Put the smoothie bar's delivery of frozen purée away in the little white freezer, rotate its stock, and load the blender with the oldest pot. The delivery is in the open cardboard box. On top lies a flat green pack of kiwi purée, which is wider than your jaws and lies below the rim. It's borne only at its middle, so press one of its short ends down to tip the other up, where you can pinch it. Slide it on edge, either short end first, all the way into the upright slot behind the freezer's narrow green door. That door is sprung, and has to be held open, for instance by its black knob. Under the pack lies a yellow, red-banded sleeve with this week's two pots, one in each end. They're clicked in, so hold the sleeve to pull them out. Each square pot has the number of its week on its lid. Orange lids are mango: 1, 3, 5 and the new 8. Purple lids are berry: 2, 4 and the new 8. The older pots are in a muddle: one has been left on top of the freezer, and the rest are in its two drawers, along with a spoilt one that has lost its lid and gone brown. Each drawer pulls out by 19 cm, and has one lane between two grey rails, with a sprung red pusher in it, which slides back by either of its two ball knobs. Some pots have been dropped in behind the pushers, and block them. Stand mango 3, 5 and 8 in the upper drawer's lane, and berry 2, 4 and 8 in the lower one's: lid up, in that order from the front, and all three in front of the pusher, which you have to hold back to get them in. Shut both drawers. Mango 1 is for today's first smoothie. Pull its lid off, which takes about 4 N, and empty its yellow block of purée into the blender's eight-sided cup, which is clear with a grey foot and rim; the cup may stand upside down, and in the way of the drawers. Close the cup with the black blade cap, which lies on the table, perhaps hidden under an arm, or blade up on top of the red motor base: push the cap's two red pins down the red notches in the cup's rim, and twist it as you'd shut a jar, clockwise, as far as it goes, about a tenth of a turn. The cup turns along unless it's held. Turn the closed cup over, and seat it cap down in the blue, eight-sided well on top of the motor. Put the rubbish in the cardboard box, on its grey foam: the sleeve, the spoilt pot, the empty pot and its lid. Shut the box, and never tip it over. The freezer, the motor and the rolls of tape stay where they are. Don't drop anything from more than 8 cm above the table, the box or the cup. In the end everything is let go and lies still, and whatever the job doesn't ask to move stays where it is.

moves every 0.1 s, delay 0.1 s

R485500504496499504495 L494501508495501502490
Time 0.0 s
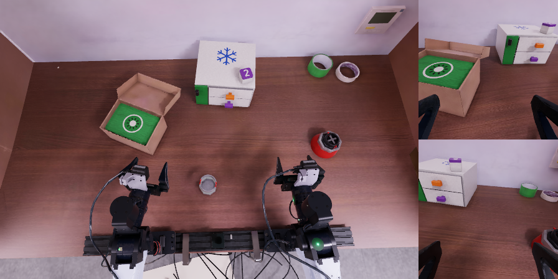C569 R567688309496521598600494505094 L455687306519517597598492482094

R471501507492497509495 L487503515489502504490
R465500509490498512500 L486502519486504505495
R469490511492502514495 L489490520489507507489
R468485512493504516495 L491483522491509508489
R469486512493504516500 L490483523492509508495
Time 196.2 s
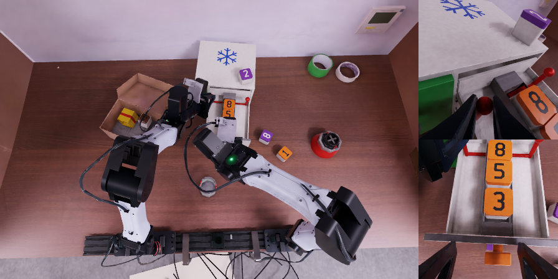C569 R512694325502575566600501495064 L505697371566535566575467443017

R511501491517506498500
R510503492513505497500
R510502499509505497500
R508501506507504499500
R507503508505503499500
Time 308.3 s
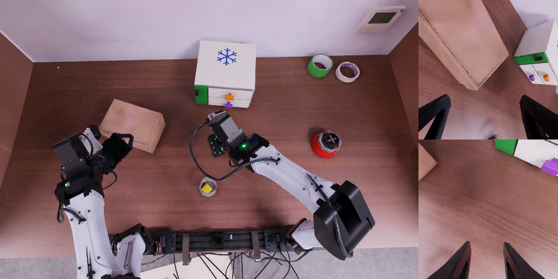C569 R508699329473583548591507540037 L435680318525566571565434539073

R532481505503509503500 L532506494504514489500
R531480505503509503507 L533505494504515489507
R536482504502510503507 L536505494504516488507
R544484504502511503500 L540505493504518487500
R531482505503508503500 L534506492503515488500
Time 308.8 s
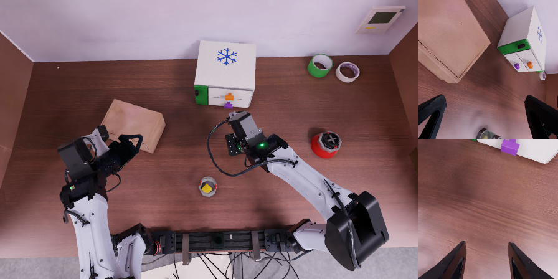C569 R525700329481586548596507526045 L444679318539557572562426525081

R529483504503507503507 L533505492503515488507
R533484503502508503507 L535504491504516488507
R541486502501510502500 L538503490504517487500
R529484503503507502500 L532505490502514488500
R529484504503506502506 L532504490502514487506
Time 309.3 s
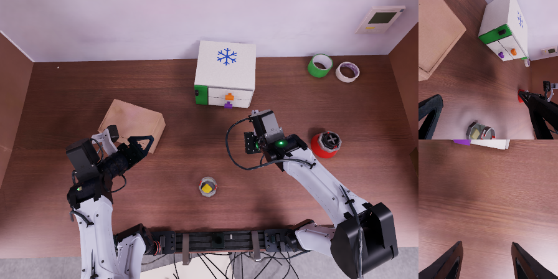C569 R540701329489588547599507511051 L452678317554547570558419510088

R534485503503506502506 L534504490502515486506
R542486503502508501500 L538504488502517485500
R529485502503505501500 L532505488500514487500
R528486503503505501507 L523506488497510489500
R532487502503506501507 L516507489496507492500
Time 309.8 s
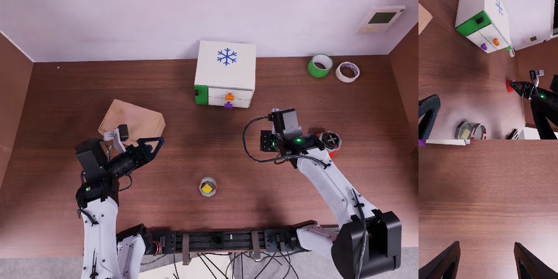C569 R554702328495589544600506498058 L461676316566536566551414496093

R541487502502508501500 L512508491496506493500
R530486502503505501500 L512509492496505494500
R529485503504504500506 L511509492496505494500
R533486503503505500506 L511510492495505494500
R541487503502507500500 L508507493496504496500
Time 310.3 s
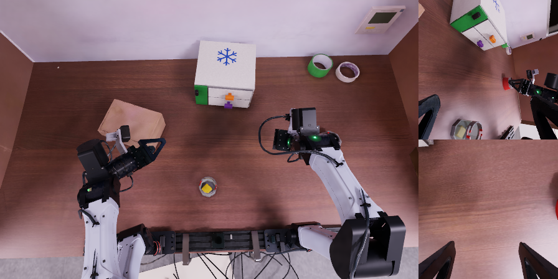C569 R569703328501591541599505486067 L463676315569535564548413495093

R530486504503504500500 L506505496497503497500
R529485507503504499507 L503504498498502498500
R534485508503505499507 L501504499
R543484509502508499500
R532481512504505499500
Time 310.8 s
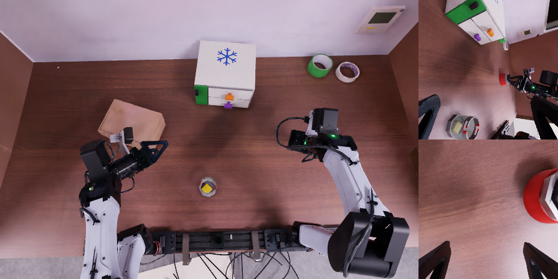C569 R584705325507593535596504473075 L464678314572534560545411496093

R532480513505504498506
R536482512504505498506
R543483512503507498500
R534483512504505498500
R529483512505504498507
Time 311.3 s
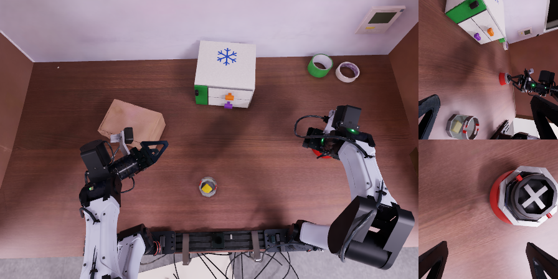C569 R598706324511595531592502461081 L465678314572534560545411496093

R527483511505503497507
R527483512504503497500
R524483512504502497500
R522482512505502497500
R519482511505501497500
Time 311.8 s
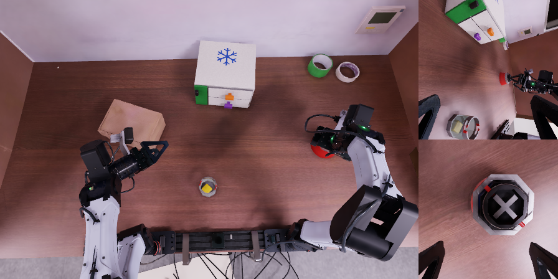C569 R606707324513595528589501455088 L465678314572534560545411496093

R518482511505501497500
R517482511505501497500
R518483511505501497500
R518483511505501497500
R515482511505501497500
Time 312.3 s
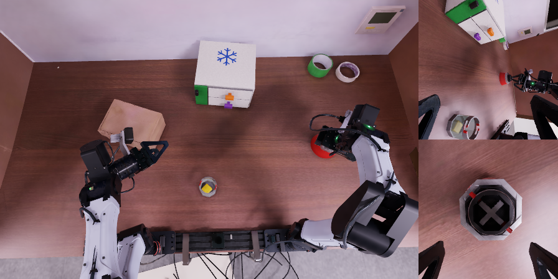C569 R609707324514595527588501452088 L465678314572534560545411496093

R512481511505500497500
R511480511506499497500
R510481511506499497500
R510481511505499497500
R509481511505499497500
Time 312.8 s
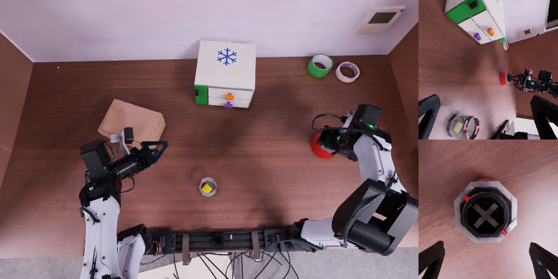C569 R611707324514595527588500452088 L465678314572534560545411496093

R508485508504499497500
R504491504503500498500
R502494502
R501495502
R501495502
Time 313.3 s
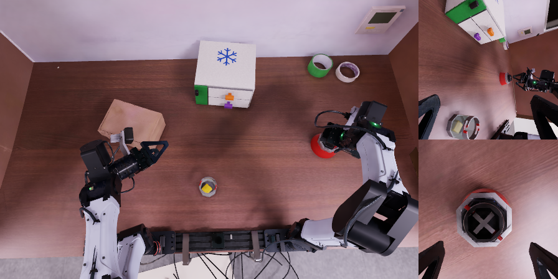C569 R613704326516594529588500452088 L465678314572534560545411496093

R501495502
R501495502
R501495502
R501496501
R501498501
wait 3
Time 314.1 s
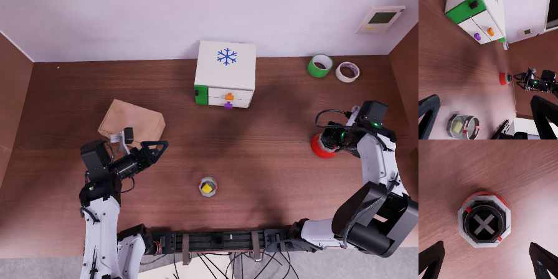C569 R613703327517594531588500452088 L465678314572534560545411496093

R501506506499498501500
R502511512499497501500
R502516515499496501500
R499521510497496502500
R496524504496497503500
R496522502496497502500
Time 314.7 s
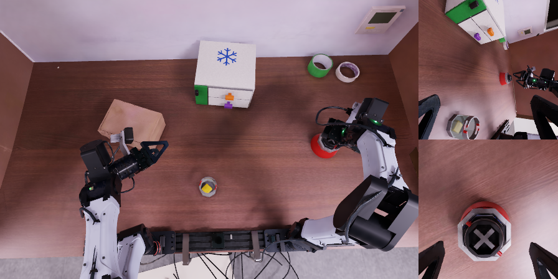C569 R615704331518592534589500454088 L465678314572534560545411496093

R495523500496498503500
R494526497495498503500
R494527495495498503500
R493530493494498504500
R491532490493498504500
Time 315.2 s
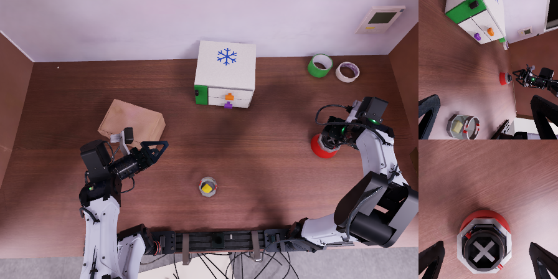C569 R617705334520591537589499454088 L465678314572534560545411496093

R490531489492498505500
R490527489493498505500
R491525490493498504500
R490524490493498504500
R491524490493498504500
R491524490493498504500
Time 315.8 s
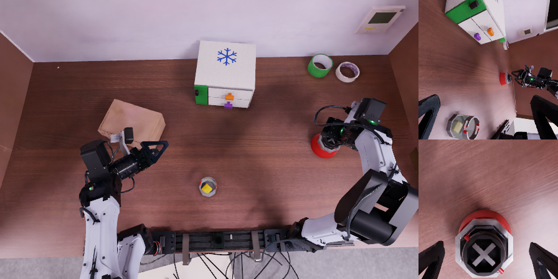C569 R616707334519592536589499454088 L465678314572534560545411496093

R492520491495499504500
R495511495497499502500
R497504499
hold
hold
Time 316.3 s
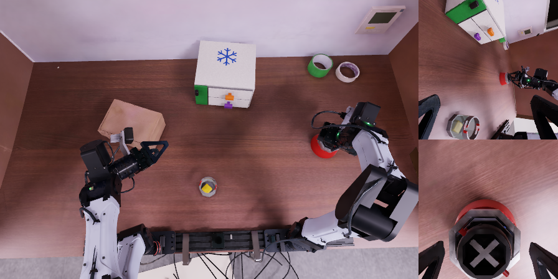C569 R615712331516594531589500455088 L465678314572534560545411496093

hold
R499500501500500500460
R499500501500500500460
R499500501500500500468
R500501498499500500484
R500501498499500500485
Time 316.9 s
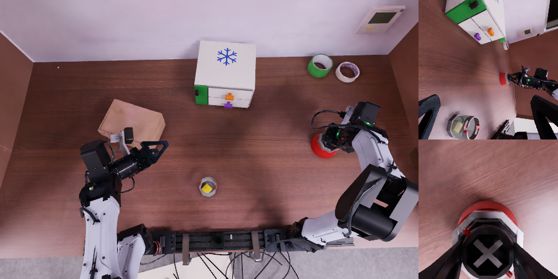C569 R614712332515594532590501456051 L465678314572534560545411496093

R500501498499500500485
hold
R501490502501500499490 L514501507498501494500
R503479505503500498490 L527501514496502487500
R504474507505500497490 L529505512492502484500
R504467509506500498490 L531510511485501480500
R503460510508500498490 L533509514484501478500
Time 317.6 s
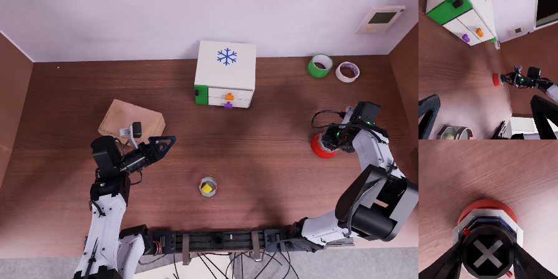C569 R614712331514594531590501456051 L472677319577525558538408489093

R502459510508500498490 L529508512484500480500
R494460510510501500490 L530511511480500479500
R487459512512501503490 L532509515482500479500
R485461512512501504490 L528509514483500481500
R476463511514501508490 L526512513482500481500
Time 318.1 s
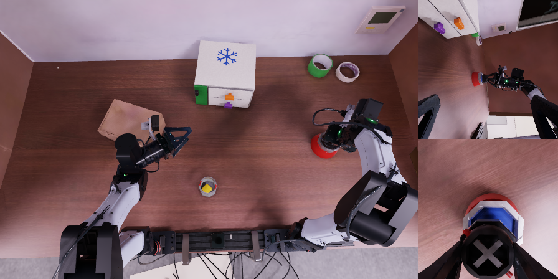C569 R611707330511595530590503456051 L486678325585510552515401494093

R467466509515502511490 L527508515484500481500
R461468506515502514490 L528509515484501482500
R456474501513502517490 L517507512486500487500
R454479499512502518490 L506499510491498492500
R455480499511502518490 L501492508497498495500
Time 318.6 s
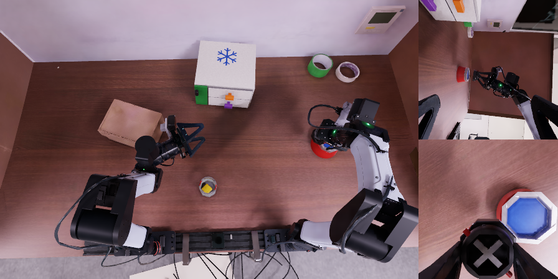C569 R598700331499591541588520457051 L496683328588502548497401510093

R454478500512502518490 L501490507500498497500
R454476502513502519490 L501491506
R455477501512502519490 L502491506
R455477500512502519490 L501492505
R453477499511502520490 L501494503
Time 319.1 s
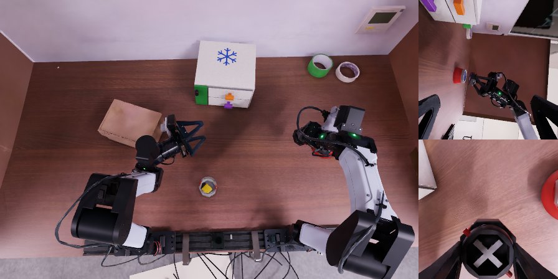C569 R580697330481585549581542460051 L496682330587501550494401512093

R455478498510502519490 L500497502
R455477498510502520490 L500498501
R454477497510502521490
R456478496509502520490
R455478495508502521490
